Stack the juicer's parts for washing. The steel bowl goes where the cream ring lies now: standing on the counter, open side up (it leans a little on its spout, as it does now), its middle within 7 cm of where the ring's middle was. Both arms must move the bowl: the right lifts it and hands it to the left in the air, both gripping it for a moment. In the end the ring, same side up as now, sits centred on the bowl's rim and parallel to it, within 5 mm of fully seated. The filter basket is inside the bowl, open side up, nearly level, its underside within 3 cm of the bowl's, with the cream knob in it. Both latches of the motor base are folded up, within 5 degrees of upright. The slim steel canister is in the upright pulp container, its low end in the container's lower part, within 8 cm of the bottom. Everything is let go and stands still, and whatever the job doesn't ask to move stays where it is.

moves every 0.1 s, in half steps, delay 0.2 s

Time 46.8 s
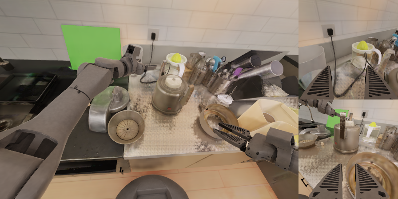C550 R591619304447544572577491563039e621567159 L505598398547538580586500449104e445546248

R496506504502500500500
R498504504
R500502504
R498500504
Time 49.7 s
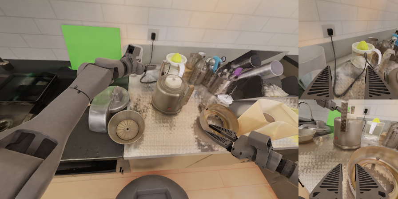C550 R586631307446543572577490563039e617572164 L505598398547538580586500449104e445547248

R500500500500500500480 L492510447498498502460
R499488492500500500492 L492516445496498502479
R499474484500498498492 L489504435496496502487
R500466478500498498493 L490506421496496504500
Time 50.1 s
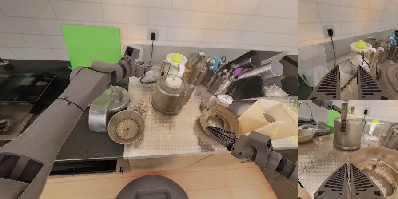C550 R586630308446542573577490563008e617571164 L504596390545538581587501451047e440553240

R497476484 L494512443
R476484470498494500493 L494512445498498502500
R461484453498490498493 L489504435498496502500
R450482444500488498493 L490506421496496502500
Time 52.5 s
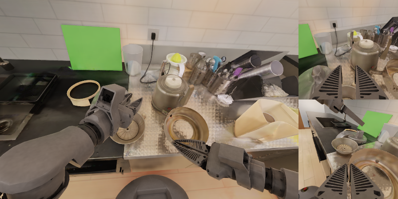C550 R533614282429550549547483587008e623566161 L492591320531545583593505463040e426567177

R456482493504492496493 L498506442
R460480493504492496493 L522508449
R455484485502492498493 L536506450498498502500
R455480485502492498493 L538506451
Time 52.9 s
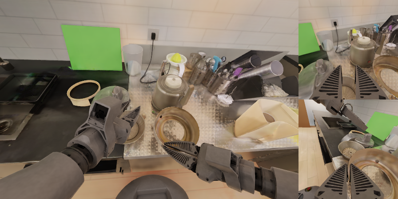C550 R523612278427552544541482589008e623568165 L492591309529547583593505464040e426566168

R472486494502494498493 L522504468498496500500
R490488503 L521504485
R498494504 L526504496e501506514
R498496500 L524500502e497502520
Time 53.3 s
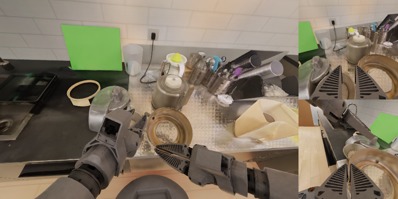C550 R516610276425552541537481591008e623570169 L498592301528548583594505465040e429567164

R498496500 L520500503
L516502503
R498496500 L510504503
L506504502
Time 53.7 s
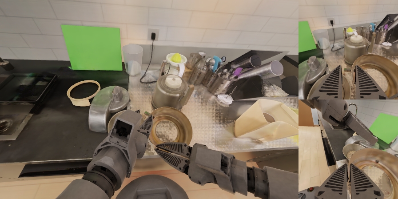C550 R516609276425552541536481591008e623570169 L504592301528548583594505466040e429569168

L508502501
L508502501
L508502503e493498512
L504502502e489494509
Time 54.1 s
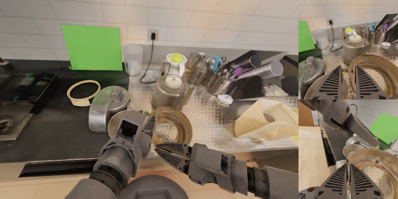C550 R516609276425552541536480591008e623570170 L506593301528548583594505466040e430569169

hold
hold
hold
hold
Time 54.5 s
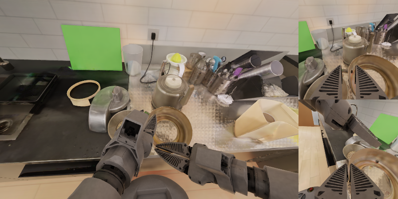C550 R516609276425552541536480591008e623570170 L506593302527548583594505466040e429569171

L503518510
L507532521496500500500
L503524518
L503520512
L504526506
L500526506
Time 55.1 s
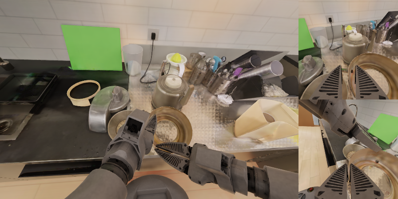C550 R516609276425552541536480591008e623570170 L507598305528549583594504466040e430570174

L500516502
L500514500
L500514500
L500516500
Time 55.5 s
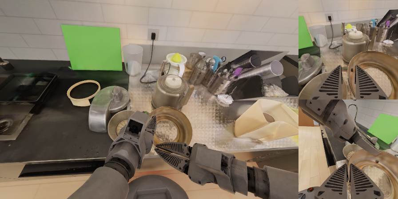C550 R516609276425552541536480591008e623570170 L507601306527549583594504466040e429570174

L500514500
L500512500
L500512500
L500512498
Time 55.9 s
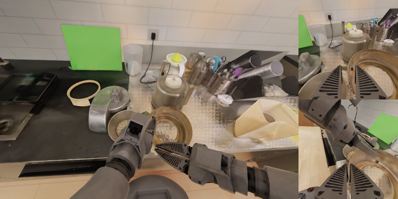C550 R516609276425552541536480591008e623570170 L507604306527549583594504466040e429569173

L500508498
L500504498
hold
hold
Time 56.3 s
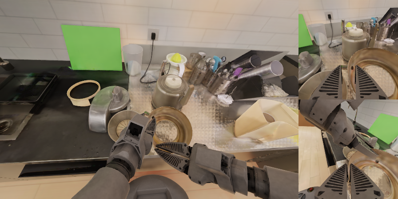C550 R516609276425552541536480591008e623570170 L507605306527549583594504466040e428569173

L500502498498502502460
L500502500498500502460
L500498500500500500480
L498496502502500500490
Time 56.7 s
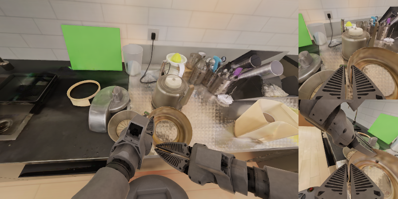C550 R516609276425552541536480591008e623570170 L507606306528550582594504466015e428569173

L498498502500500500490
L498498502500500500490
hold
hold
